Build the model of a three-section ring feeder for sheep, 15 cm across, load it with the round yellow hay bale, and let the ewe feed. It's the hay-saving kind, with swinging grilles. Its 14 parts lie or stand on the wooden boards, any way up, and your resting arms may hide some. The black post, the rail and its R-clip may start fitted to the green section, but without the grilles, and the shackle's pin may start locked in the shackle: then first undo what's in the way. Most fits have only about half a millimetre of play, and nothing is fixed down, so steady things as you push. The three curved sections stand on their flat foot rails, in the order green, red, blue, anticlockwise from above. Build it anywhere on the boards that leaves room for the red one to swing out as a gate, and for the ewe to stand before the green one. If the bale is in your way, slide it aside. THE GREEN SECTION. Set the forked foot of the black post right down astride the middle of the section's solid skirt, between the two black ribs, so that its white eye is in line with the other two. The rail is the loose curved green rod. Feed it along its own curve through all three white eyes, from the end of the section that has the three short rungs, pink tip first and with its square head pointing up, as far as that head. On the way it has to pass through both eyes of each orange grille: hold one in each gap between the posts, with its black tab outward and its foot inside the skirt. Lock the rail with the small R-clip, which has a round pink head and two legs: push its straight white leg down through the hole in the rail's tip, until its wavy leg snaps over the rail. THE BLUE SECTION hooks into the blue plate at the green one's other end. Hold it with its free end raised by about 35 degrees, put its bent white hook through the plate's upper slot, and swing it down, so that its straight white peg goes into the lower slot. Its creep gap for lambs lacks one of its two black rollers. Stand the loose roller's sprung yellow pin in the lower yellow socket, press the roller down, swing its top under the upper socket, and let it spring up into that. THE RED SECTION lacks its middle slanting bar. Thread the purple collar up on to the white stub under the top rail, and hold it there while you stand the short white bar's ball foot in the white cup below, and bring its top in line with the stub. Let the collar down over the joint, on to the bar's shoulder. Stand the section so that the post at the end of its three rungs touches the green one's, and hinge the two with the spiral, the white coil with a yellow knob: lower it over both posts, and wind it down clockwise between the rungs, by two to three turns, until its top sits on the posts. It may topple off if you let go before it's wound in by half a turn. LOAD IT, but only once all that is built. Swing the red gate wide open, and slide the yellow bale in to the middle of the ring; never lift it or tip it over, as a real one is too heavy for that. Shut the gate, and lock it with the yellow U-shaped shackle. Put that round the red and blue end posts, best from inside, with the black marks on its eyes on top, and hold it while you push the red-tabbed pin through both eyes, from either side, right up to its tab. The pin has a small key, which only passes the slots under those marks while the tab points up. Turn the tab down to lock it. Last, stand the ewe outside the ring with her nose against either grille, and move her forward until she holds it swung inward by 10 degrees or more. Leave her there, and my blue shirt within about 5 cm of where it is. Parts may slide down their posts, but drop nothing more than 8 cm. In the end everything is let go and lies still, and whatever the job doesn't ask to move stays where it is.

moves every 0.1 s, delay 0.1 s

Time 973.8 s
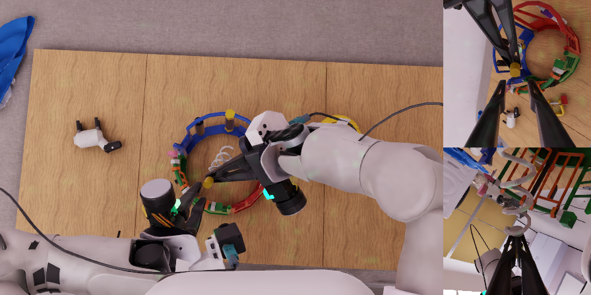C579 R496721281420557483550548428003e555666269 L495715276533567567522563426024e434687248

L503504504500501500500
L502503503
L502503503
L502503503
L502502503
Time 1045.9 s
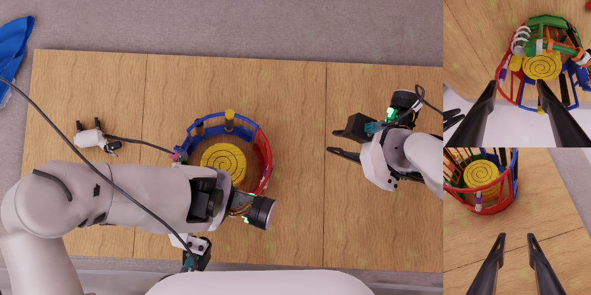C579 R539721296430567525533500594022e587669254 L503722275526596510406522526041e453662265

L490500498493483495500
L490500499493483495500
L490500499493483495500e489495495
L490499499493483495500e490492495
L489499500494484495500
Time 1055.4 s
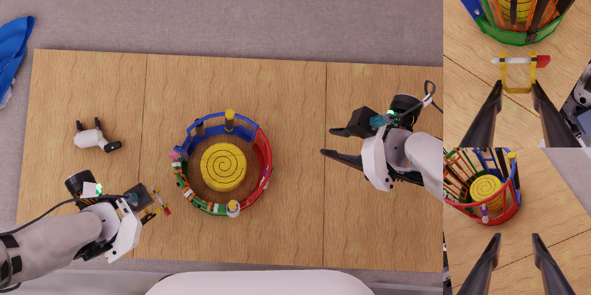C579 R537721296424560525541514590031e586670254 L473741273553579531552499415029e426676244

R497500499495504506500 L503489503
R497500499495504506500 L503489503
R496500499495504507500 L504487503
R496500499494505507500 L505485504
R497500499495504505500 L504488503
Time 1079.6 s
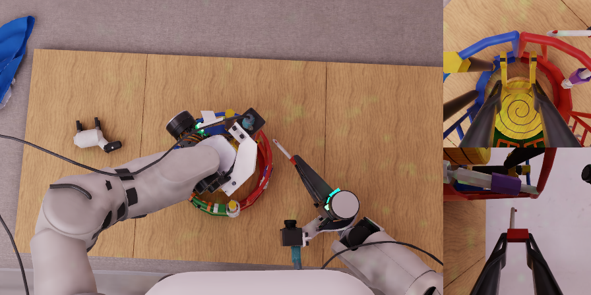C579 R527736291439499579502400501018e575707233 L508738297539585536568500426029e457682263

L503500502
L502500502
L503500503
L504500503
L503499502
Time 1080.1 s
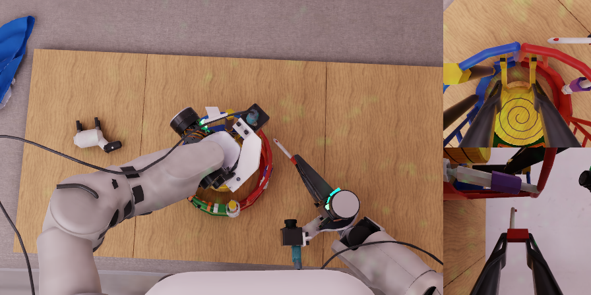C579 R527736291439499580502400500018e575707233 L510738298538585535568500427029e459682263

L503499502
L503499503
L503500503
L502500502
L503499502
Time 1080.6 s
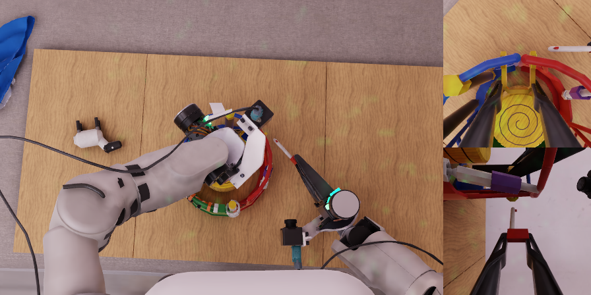C579 R527736291439499580502400500018e575707233 L511739300538585535568500427029e461683263

L502499501
L502499501
L502500502
L503500503
L503499502
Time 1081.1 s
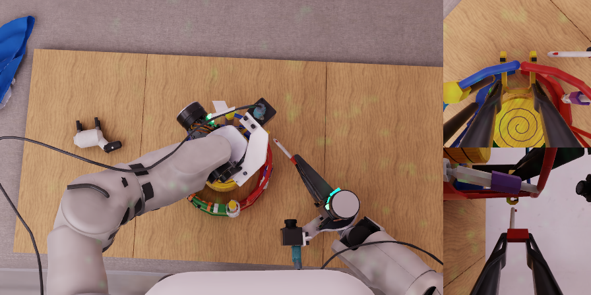C579 R527736291439499580502400500018e575707233 L512739300538585535568500427029e462683263

L503499502
L502499502
hold
hold
hold
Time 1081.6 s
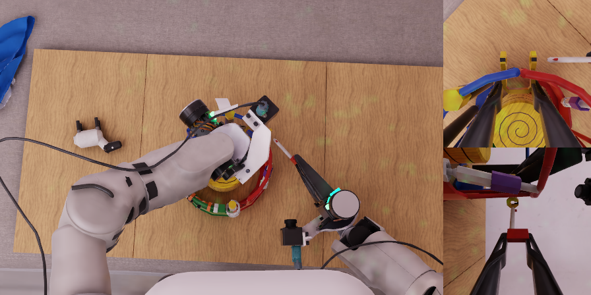C579 R527736291439499580502400500018e575707233 L513738301538585535568500427029e464683263

hold
R498501502
R497501503
R497500504
R497500504
R497501504
R497501503e493505496
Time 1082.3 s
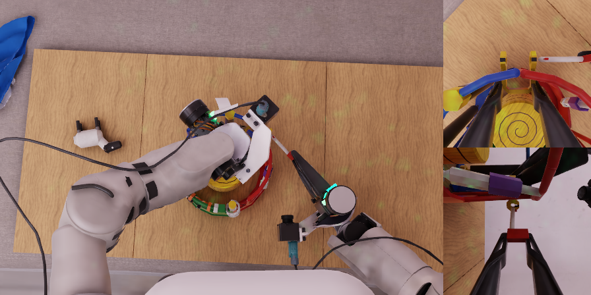C579 R526736293440499580502400500018e573708234 L513738301538585535568499427029e464683263

R497500503e493505495
R497501502
R497501503
R497501503
R497501503
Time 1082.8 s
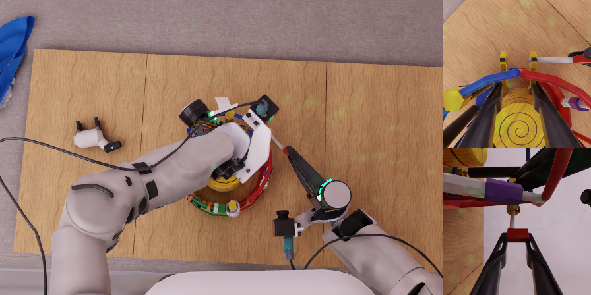C579 R524736295440499580502400500018e571709234 L513738301538585535568499427029e464683263

R497501503
R498501503
R498501502
R498501502e494504496
R498501502e494504496
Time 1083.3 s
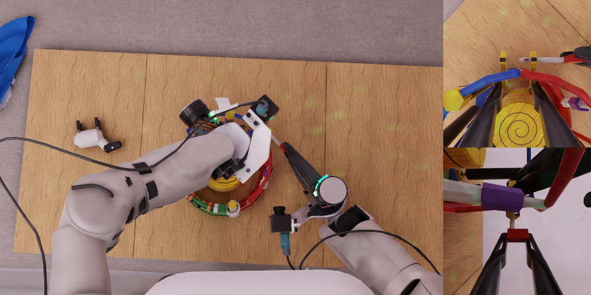C579 R523736296439499579502400500018e569709235 L513738301538585535568499427029e464683263

R499501501
R498501502
R498501502
R498501502
R498501502
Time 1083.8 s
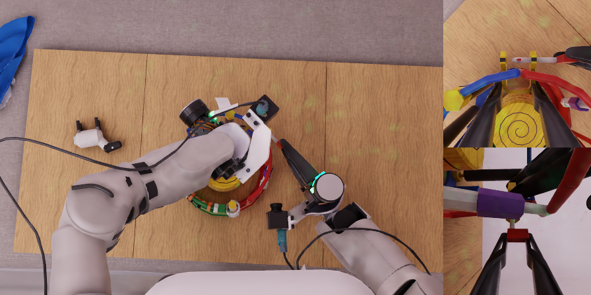C579 R522736297440499580503400500018e567710234 L513738301538585535568499427029e464683263

R498501502
R498501502
R498501502
Re495502497
Re496502496
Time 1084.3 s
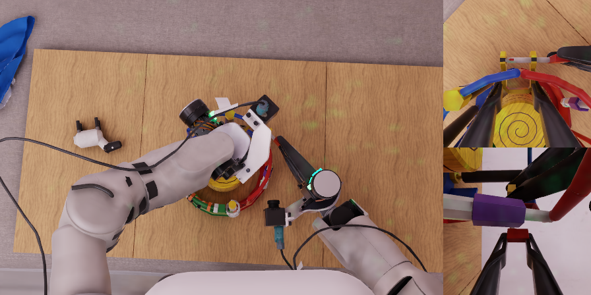C579 R521736298439499579502400500018e566710235 L513738301538585535568499427029e464683263

hold
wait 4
R500500500
R499500501499500501490
R498500502
R497500503
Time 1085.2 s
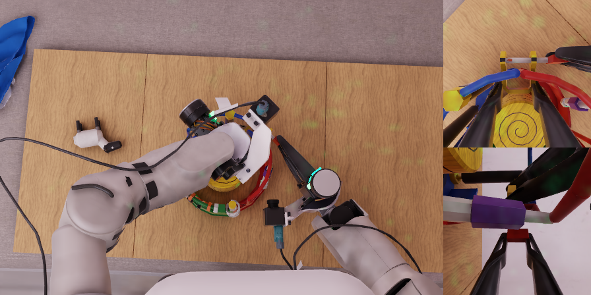C579 R521736299439499580503400501018e565711234 L513738301538585535568499427029e464683263

R498500503
R498500503
R497500503
R498500502
R498500502
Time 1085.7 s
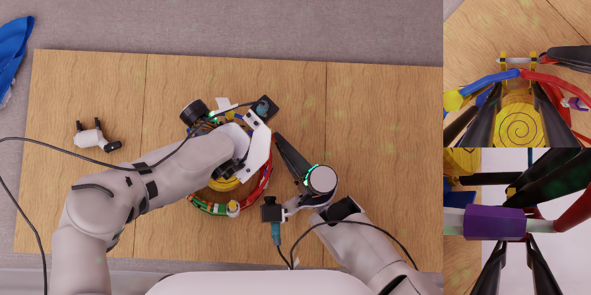C579 R520736300439499580503400501018e564711236 L513738301538585535568499427029e464683263

R497500503
R498500503
hold
Re497502497
Re497502497
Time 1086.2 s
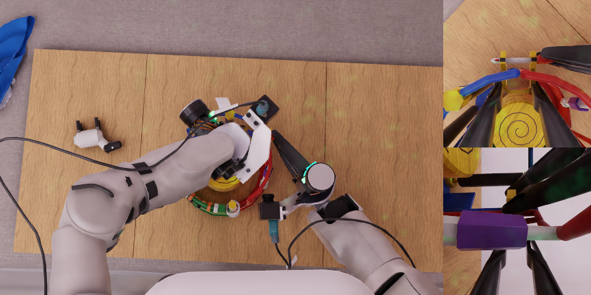C579 R519736301439499579503400501018e563711236 L513738301538585535568499427029e464683263

hold
hold
hold
hold
R500500501494500507490
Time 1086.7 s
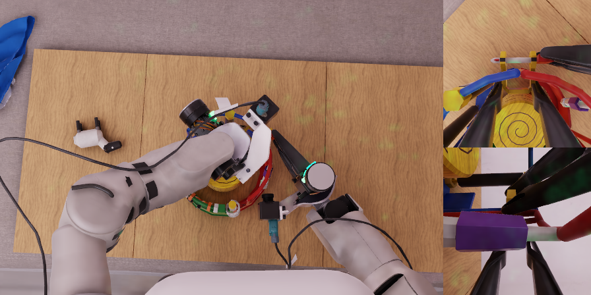C579 R519736301439499579503400501018e562711236 L513738301538585535568499427029e464683263

R500500501489500513490
R501500501488500515490
R501500501488500515490
R501500501488500515490
R501500501487500515490
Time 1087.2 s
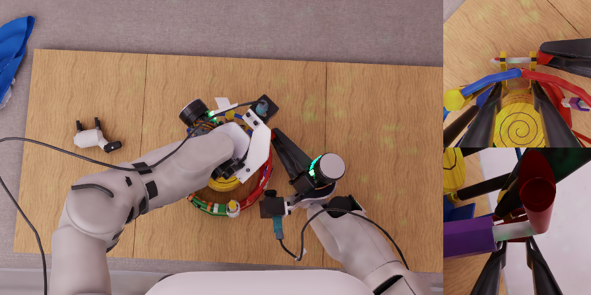C579 R519736301439500579526406521018e561712235 L513738301538585535568500427029e464683263

R501500501487500515490
R501500501487500514490
R501500501487500514490
R502500501487500515490
R502500501487500515490
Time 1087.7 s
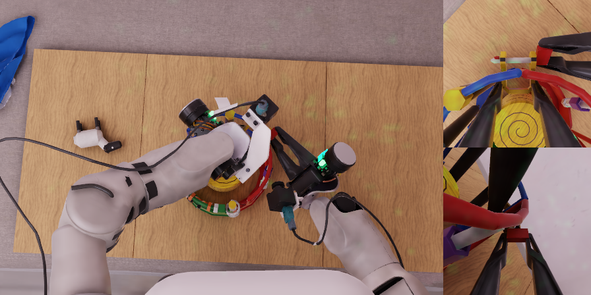C579 R519736301437504578548424543018e561712235 L513738301538585535568500427029e464683263

R501500501487500515490
R501500501488500514490
R501500501488500514490
R501500501487500515490
R501500501487500515490
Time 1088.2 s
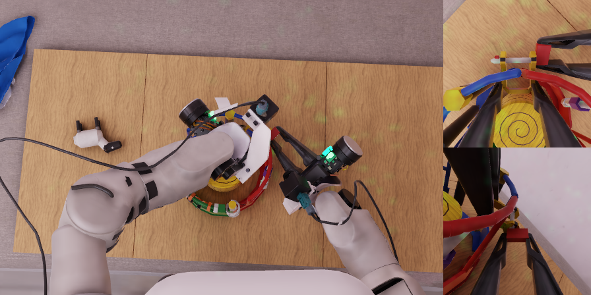C579 R520736302435506576565452559018e560712234 L513738301538585535568500427029e464683263

R501500501488500514490e502499503
R501500501488500514490e502499503
R501500501488499514490
R501500501487500514490
R501500501487500514490
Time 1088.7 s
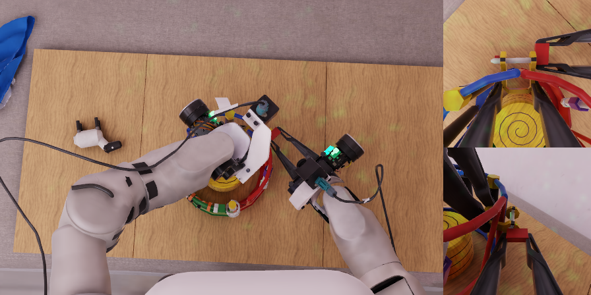C579 R520737302432507573572486568018e560712235 L513738301538585535568499427029e464683263

R501500501487500515490
R501500501488500515490
R501500502488500514490
R500500502487500514490
R500500501487500514490
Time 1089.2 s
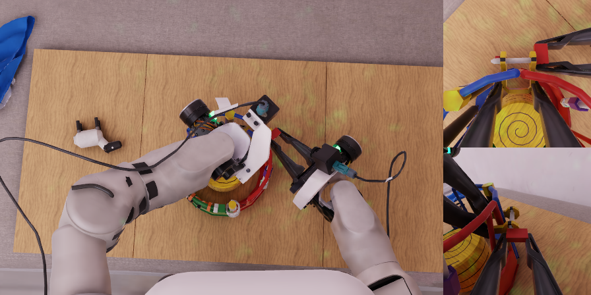C579 R520737302429507571570522568018e558712235 L513738301538585535568499427029e464683263

R501500501488500514490
R501501501488500514490e504497505
R500501501487500514490e505497506
R500501501487500513490
R501500501487500514490
